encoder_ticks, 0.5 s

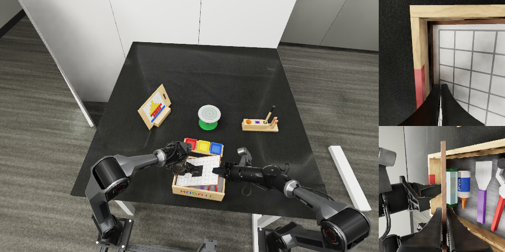R joints 31 74 -31 87 33 -33, 224 -74 166, 29 79 -54, -5 -55 -83, 4. L joints -44 103 -65 7 51 -47, 242 79 85, 10 -1 -99, -10 -99 0, 0. Camera -137 33 999, 57 2 -82, 6 -100 2
2400,2887,1697,3039,2423,1670,4,1542,3225,1306,2126,2634,1514,0

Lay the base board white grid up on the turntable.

2394,2869,1690,2997,2429,1715,0,1640,3042,1354,2109,2659,1710,0
